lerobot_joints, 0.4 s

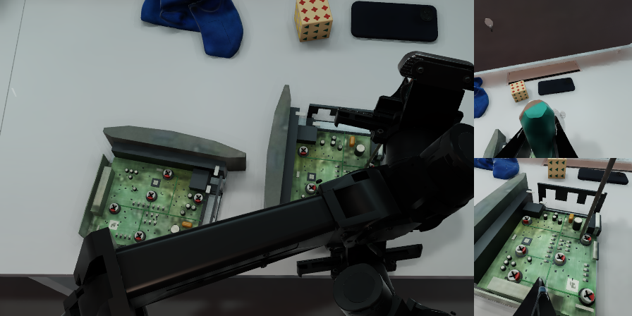R joints 58 68 9 26 46 25, 235 -142 56, 89 13 -44, 14 -99 -1, 0. L joints -71 128 124 -23 -55 -19, 336 -200 267, 92 -21 -32, -23 -97 -4, 20. Camera 11 -2 847, 38 2 -93, 0 -100 -2
{"right_j1.pos": 58.4, "right_j2.pos": 67.8, "right_j3.pos": 8.8, "right_j4.pos": 26.3, "right_j5.pos": 45.7, "right_j6.pos": 24.6, "right_grip.pos": 0, "left_j1.pos": -71.0, "left_j2.pos": 128.2, "left_j3.pos": 124.1, "left_j4.pos": -22.6, "left_j5.pos": -55.2, "left_j6.pos": -18.6, "left_grip.pos": 23}

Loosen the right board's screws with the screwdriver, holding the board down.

{"right_j1.pos": 58.4, "right_j2.pos": 67.9, "right_j3.pos": 8.2, "right_j4.pos": 24.6, "right_j5.pos": 44.3, "right_j6.pos": 24.6, "right_grip.pos": 0, "left_j1.pos": -64.4, "left_j2.pos": 111.2, "left_j3.pos": 99.0, "left_j4.pos": -3.9, "left_j5.pos": -31.2, "left_j6.pos": -5.0, "left_grip.pos": 0}
